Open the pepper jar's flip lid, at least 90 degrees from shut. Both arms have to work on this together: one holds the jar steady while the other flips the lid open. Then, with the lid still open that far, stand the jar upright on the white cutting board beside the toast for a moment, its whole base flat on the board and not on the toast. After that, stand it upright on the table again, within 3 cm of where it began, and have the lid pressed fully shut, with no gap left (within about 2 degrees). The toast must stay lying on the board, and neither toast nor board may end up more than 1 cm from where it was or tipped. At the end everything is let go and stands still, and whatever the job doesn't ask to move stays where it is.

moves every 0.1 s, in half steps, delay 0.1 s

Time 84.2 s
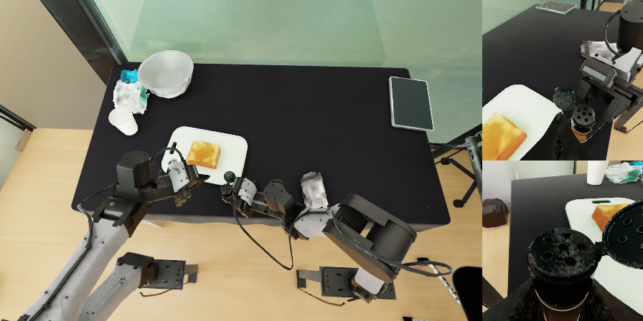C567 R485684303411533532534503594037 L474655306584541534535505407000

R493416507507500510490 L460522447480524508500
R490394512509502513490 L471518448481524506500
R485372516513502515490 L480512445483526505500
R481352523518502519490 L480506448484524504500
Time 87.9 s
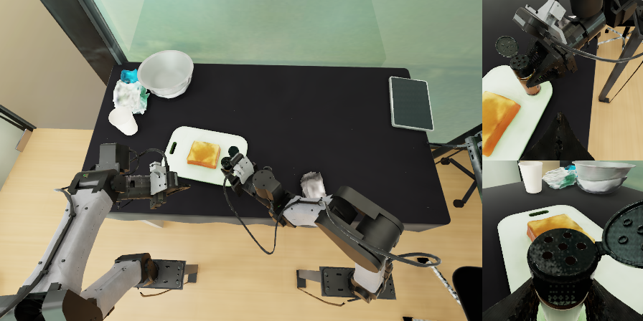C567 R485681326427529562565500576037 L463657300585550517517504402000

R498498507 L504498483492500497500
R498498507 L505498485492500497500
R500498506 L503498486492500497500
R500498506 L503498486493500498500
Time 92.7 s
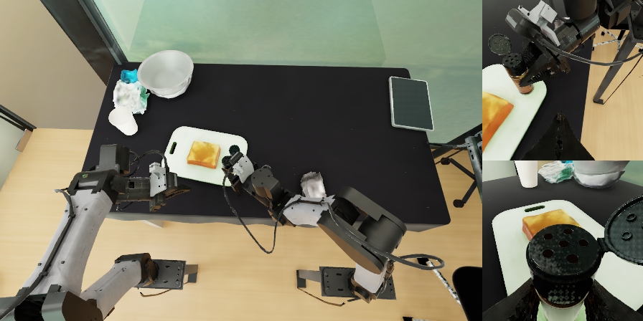C567 R486682326430534563567500574037 L463657298586550515517500402000

R495356488501492501490
R497384446501474499490
R503444402496456493490
R502522371494440487490 L519510521503506497500
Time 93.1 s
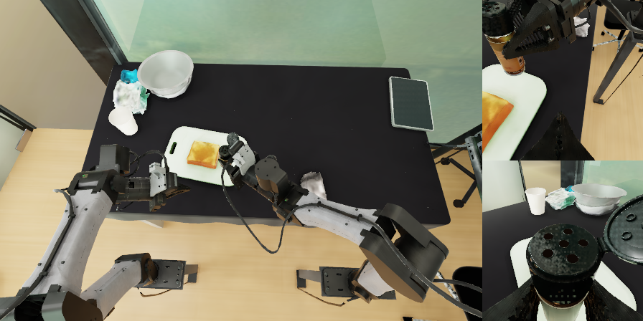C567 R485655323423525559561500579037 L463657298586550515517499402000

R498572353492432483490 L538522544503510494500
R496620382491444481490 L564538582505518493500
R494636413494458487490 L581546613510520491500
R491618449497474494490 L589544624516520488500
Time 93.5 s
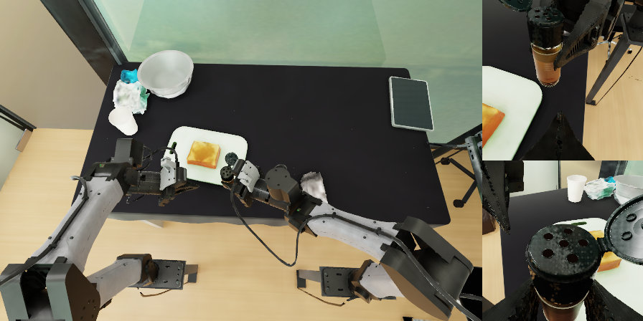C567 R486667307414534537540502592037 L471664305588548503508491401000

R492610467500484497490 L589540619518516487500
R493576477504490502490 L580530584517510489500
R491548484508492506490 L570526553516504494500
R491534484508492506490 L557518527513500496500
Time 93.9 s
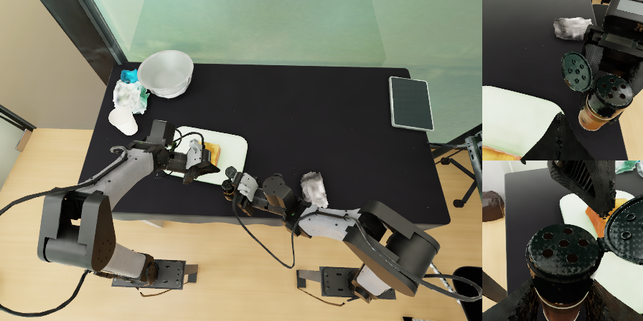C567 R486682305413537533537503593037 L484672318590544497500493400000

R495534483507492505490 L547516519511498498500
R498528483506494503490 L532514517509496498500
R499524484504494502490 L522512518507496499500
R499520484503494500490 L512514513507496502500
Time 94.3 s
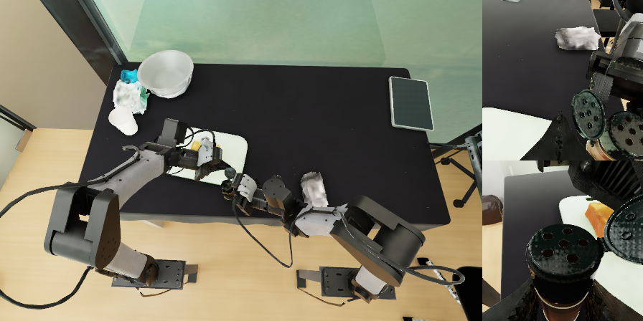C567 R485683306412534534537502593037 L490670320591541498499496400000

R501522483 L508514509506498503500
R502526482500494497490 L505516506506498503500
R502528482500494497490 L504516507506498503500
R502528482500494497490 L504516507506498503500
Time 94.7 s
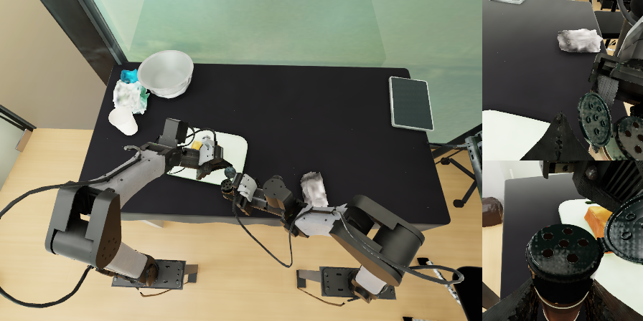C567 R485682306412533534537501593037 L491670320591541498499496400000

R502528482500494497490 L503516506506498503500
R502530482500494497490 L503516506508498503500
R502530482499494496490 L503514506508498503500
R502532482499494496490 L503514506507498505500
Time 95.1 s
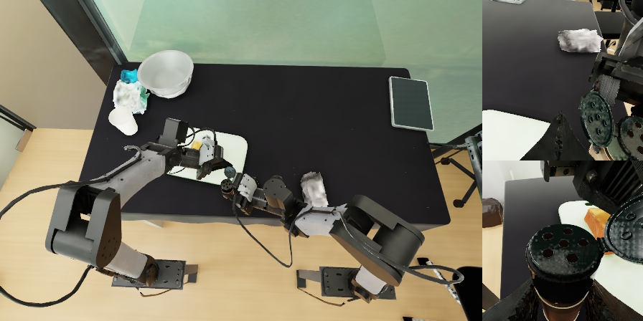C567 R485682306412532535537501593037 L491670321591541498500496400000

R504532480499494496490 L503516503506498503500
R504532483499494496490 L503516503506498503500
R502532482499494496490 L503516503506498503500
R504530483499494496490 L503516503506498503500
